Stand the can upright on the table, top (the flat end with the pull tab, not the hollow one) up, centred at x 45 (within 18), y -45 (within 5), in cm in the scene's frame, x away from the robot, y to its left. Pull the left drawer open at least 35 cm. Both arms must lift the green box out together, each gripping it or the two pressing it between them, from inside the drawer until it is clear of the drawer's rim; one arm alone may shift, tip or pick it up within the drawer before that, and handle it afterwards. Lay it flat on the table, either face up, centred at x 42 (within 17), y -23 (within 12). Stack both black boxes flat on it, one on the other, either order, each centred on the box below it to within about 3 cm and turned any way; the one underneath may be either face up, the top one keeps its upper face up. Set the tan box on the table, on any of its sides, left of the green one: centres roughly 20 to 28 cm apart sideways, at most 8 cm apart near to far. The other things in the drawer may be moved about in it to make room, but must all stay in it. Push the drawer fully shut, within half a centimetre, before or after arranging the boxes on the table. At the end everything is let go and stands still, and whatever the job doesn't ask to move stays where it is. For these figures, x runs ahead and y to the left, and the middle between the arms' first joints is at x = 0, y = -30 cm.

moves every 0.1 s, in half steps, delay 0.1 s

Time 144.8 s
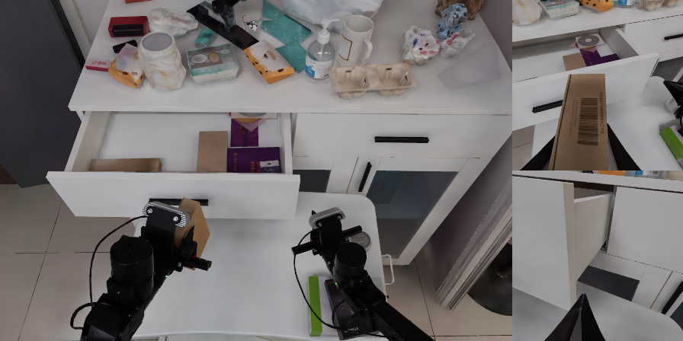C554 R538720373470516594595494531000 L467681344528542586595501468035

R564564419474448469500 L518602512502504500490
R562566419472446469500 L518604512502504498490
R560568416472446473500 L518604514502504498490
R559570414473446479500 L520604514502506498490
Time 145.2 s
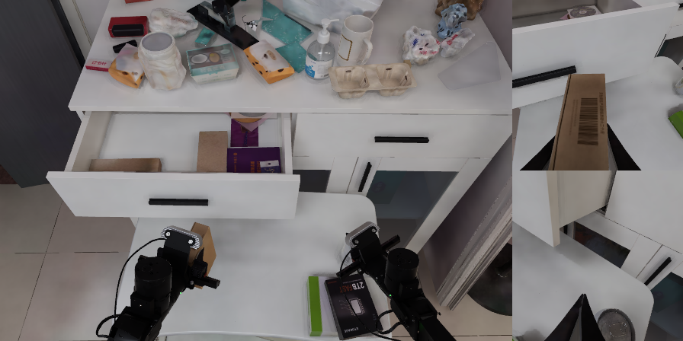C554 R557728363460534585587484548000 L468703344528547584594501467035

R559572412474448487500 L516590518506504497490
R559570410477448491500 L515580520505504495490
R555570408480450499500 L513566523509504495490
R551570409481454507500 L511560523509504495490
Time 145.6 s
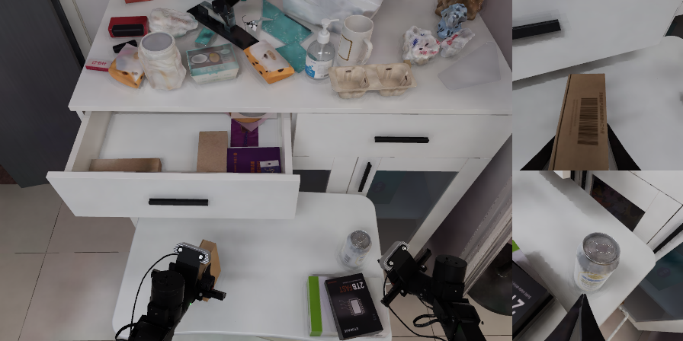C554 R580743349449555566571483568000 L470729345528550582594501467035

R537576410483456512500 L513542519509504495490
R525578412484458518500 L512526513509504495490
R499564428490462519500 L511512511509504495490
R478548442495466521500 L511512509507504495490
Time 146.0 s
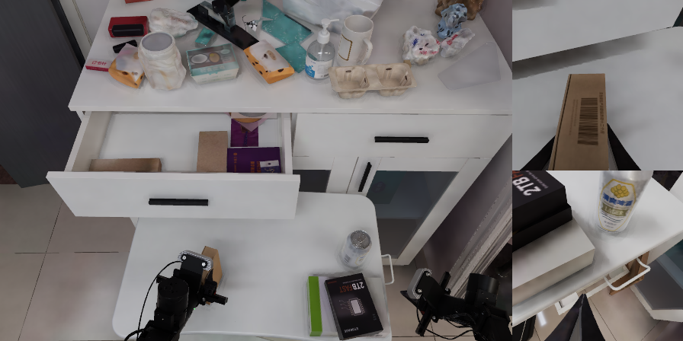C554 R594759336440562550560493580000 L470739347528550582594501467035

R466514468501474522500 L509502509506504497490
R465492482503484520500 L509500505
R465476494507490519500 L506500501500504498536
R465476496505494520500 L506500501500504498536
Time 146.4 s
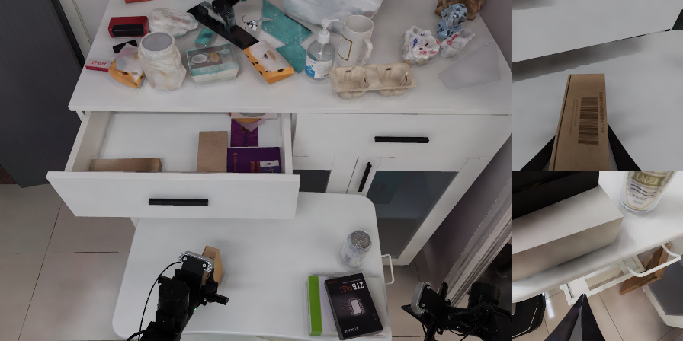C554 R595767329434563540550497587000 L471741348529547584594501467037

R465476496505494520500 L506500501500504498530
R465478496504494518500 L508500501500504498510
R465478494502494518500 L508470501
R465478494502494518500 L508440501
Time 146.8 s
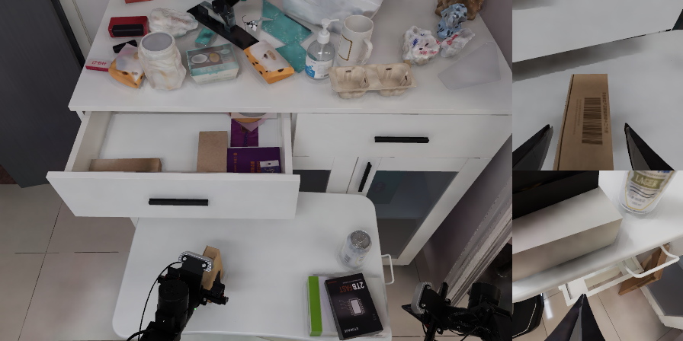C554 R595767330434563541550496587000 L470740348528547584594501467069

R465478494502492518500 L506420501502504498460
R465478494502492518500 L504422501502502498460
R465478494502494518500 L488432532510494497460
R465480494502494518500 L472436564519484493464
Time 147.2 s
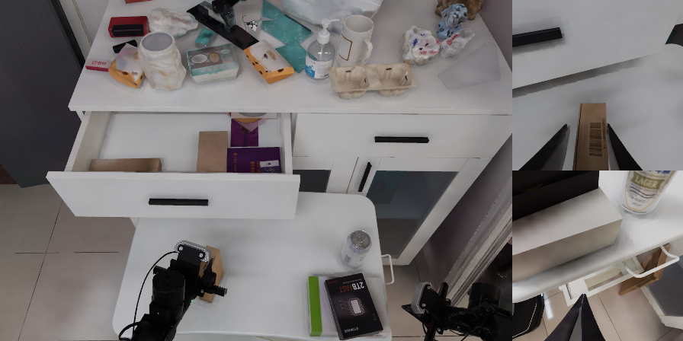C554 R595767329434563541550497587000 L470726349529544585595501467030

R465480494502492518500 L454444597531476490476
R465480494502492518500 L446440614541472489494
R465480494502494518500 L451446607543476488500
R465480496502494518500 L458448592541480491500
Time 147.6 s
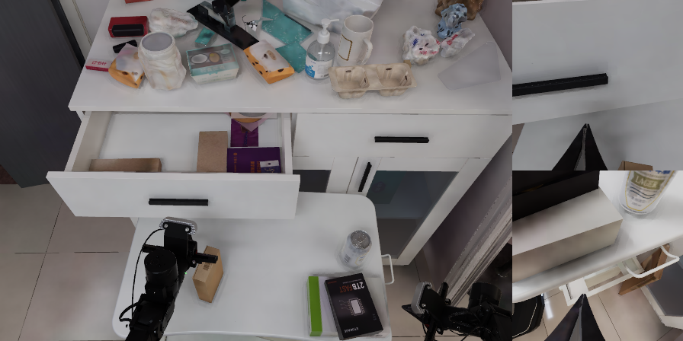C554 R595767329434563541550497587000 L461718367514528595599502484000

R465480496502494518500 L472456564531488494500
R465480494502492518500 L482466545524494495500
R465480494502492518500 L495474523514498496500
R465480494502494518500 L501484510508502497500
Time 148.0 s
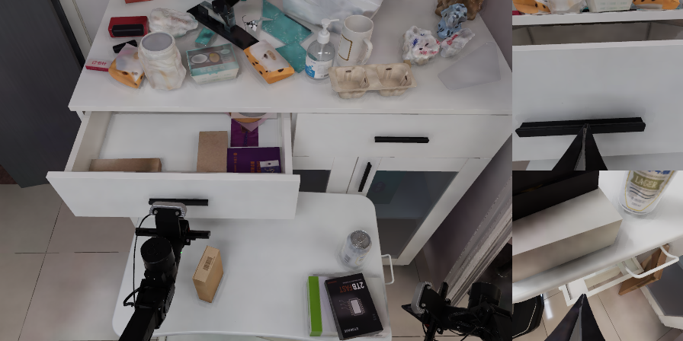C554 R595767330434563541550497587000 L454714378506513599600501494000

R467480496502494518500 L504488503506504497500
R467480496502494518500 L506490503
R465480494502494518500 L506492503
R465480494502494518500 L506496503
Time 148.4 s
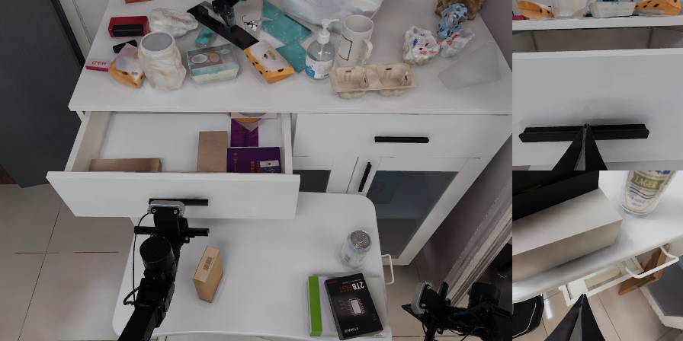C554 R595767330434563541550496587000 L454712378505511599600501495000

R465480494502492518500 L506496503
R465480494502492518500 L506494503
R465480494502494518500 L506496503
R467480494502494518500 L506496503
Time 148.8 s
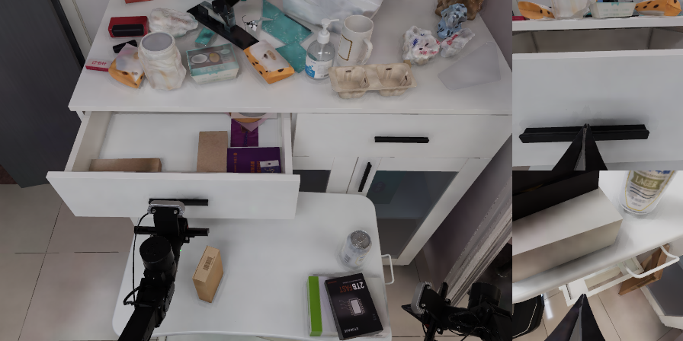C554 R595767329434563541550497587000 L454712378505511599600501495000

R467480494502492518500 L508496503
R465480494502492518500 L508496503
R465480496502494518500 L506496503
R467480496502494518500 L506496503
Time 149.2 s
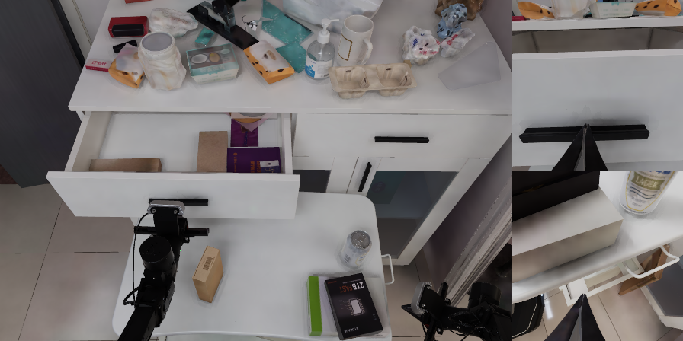C554 R595767329434563541550497587000 L454712378505511599600501495000

R467480496502494518500 L508496503
R465480494503494520500 L508496503
R465480494503494520500 L508496503
R434474488502490528500 L508496513
R401468483503486538500 L509494523
R401472485502486534500 L509492525
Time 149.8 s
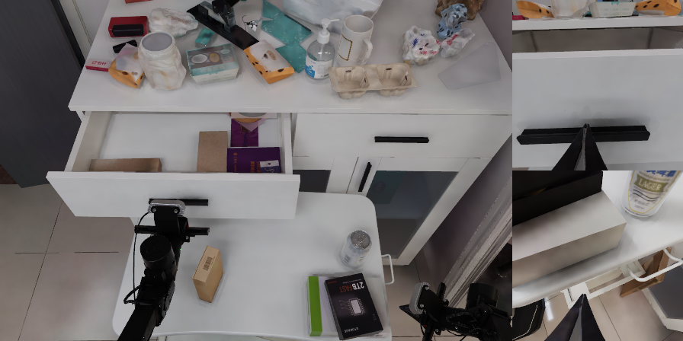C554 R592767329431561540549498587000 L454713380505511599600501495000

R422480490501490526500 L507490523
R420478488501490526500 L507492521
R405468482500486530500 L505492520
R402468478500484528500 L503488526
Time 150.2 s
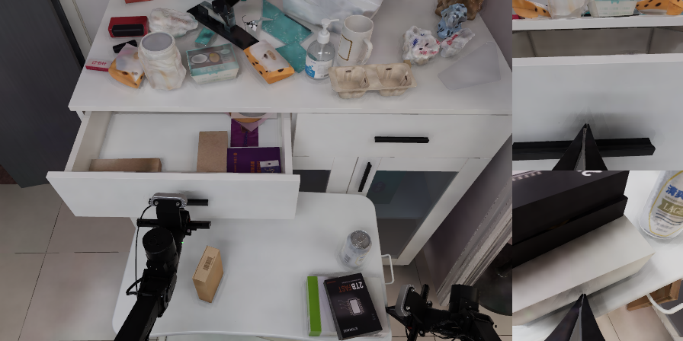C554 R582767328428557539547500588000 L455713384505511599600500495000

R404470476497482527500 L502484534506500499500
R410474477497484525500 L504484548506502499500
R412476477497484523500 L503482554506502499500
R414478477497484521500 L506482564506502499500
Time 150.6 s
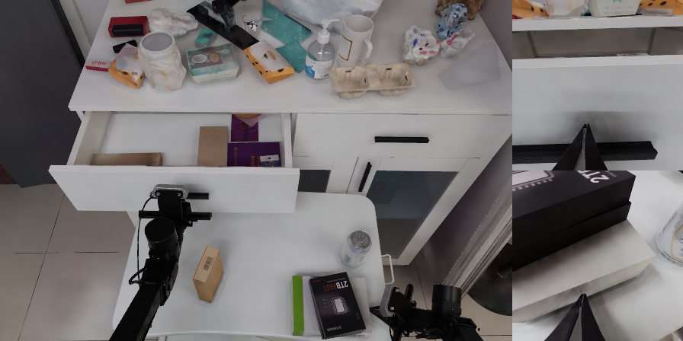C554 R572766328425555537545501589000 L455712390505511599600501495000

R416480475495484521500 L507482572506504499500
R416482473494484519500 L506482580506504499500
R415484471494484517500 L507482584506504499500
R417484470494482517500 L507482586506504499500
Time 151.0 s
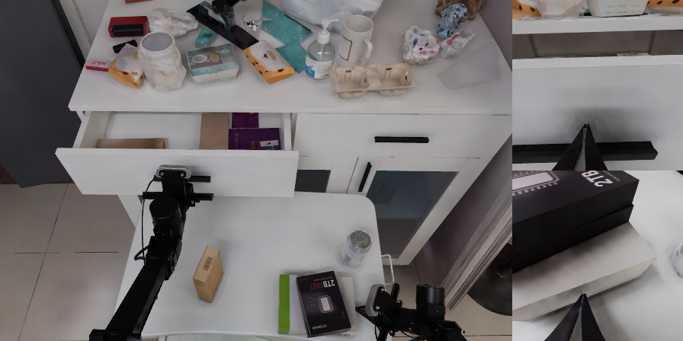C554 R563766328425555537545501589000 L455712404505512599600501495000

R419484470494482517500 L507480584506504499500
R425486469494482517500 L507480582506504499500
R431486469494482517500 L507482582506504499500
R446484469494482515500 L506482576506504499500
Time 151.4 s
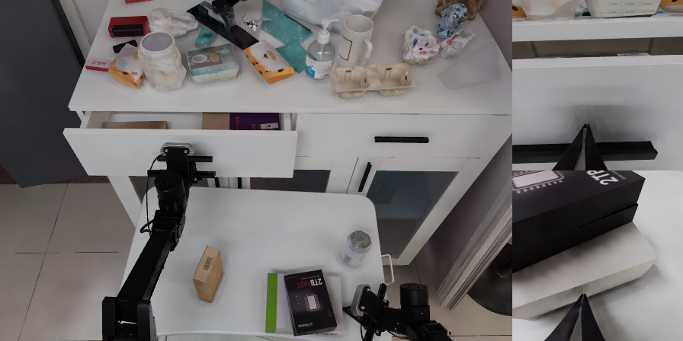C554 R555766328425555536544502590000 L456712420504512599600501495000

R457486467494482515500 L507482570506504499500
R479492475493488511500 L505484556
R493498481495494507500 L504484548
R514492480495494507500 L505488536
